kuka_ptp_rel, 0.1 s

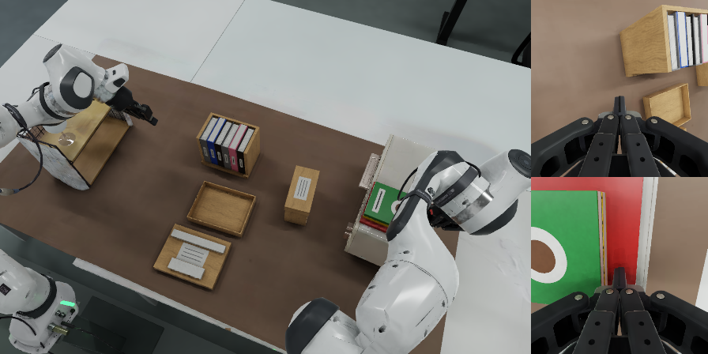R joints 0 4 -24 -101 10 101 -23, 536 -588 242, 0 17 -98, -3 -98 -17, 0. L joints -16 -2 9 -120 -38 128 23, 591 290 201, 21 -50 -84, -14 -87 48, 1. Camera 5 -341 1189, 46 19 -87, 38 -93 0

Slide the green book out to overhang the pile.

R: PTP_REL {A1 0.37, A2 -0.11, A3 0.33, A4 -0.15, A5 -0.02, A6 0.25, A7 0.86}
L: GRIP(1.3)
